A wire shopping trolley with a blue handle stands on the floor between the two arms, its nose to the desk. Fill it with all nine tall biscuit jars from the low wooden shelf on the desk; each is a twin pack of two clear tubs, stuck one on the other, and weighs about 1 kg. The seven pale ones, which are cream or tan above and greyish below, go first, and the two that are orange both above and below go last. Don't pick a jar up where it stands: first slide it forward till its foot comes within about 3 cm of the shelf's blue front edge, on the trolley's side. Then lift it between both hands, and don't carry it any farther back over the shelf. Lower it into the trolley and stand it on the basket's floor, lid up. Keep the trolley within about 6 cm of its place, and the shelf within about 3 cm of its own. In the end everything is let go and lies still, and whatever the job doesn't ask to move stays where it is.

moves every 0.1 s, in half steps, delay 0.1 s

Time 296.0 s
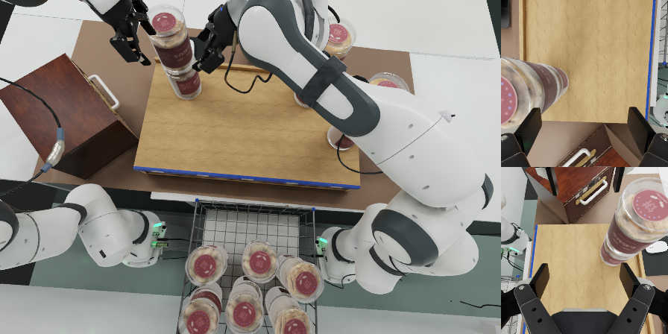C574 R471630360433574505509500600087e585607261 L444632363525597501495502400088e383606260

R483510584502498502500 L458488575494506505500
R479508587 L462486574494506503500
R481504588500496504500 L458486579494506503500
R486504580e452554576 L461486570494504503500
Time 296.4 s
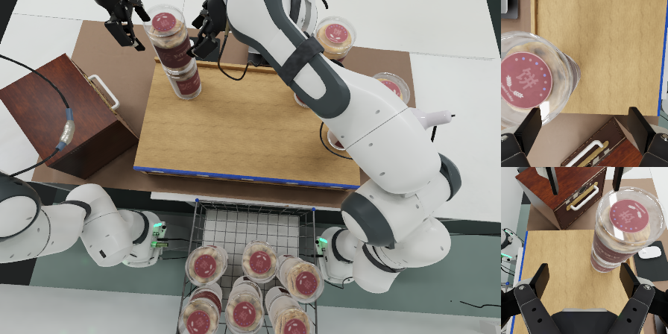C574 R466631371431572506509501600087e575612268 L439633374523597501495502400088e389606266

R489506572 L465488564496504504500
R488502560 L469488554496504504500
R493498551500496502500 L471486545496506502500
R494498543 L472486537496506502500
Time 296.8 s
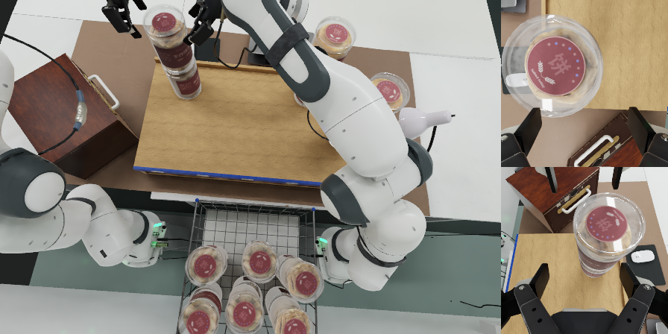C574 R463632380431572506509500600087e569619277 L436633383522598501495502400088e397606273

R498498534 L471488531496506502500
R499500530 L475488527496506500500
R501498526498498502500 L476488523496506500500
R501498526 L476490523496506500500
